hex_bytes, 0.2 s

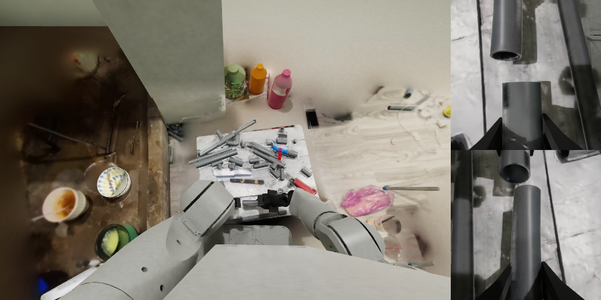R 143 1124 123, -68 74 0, -2 -1 100, 26. L 2 1119 107, 53 85 1, 3 -1 -100, 33. Base. Camera 1161, -2 94 34, 100 2 0

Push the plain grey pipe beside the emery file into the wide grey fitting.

8247D882780880C80BFFF800800800800800800FFF800800800
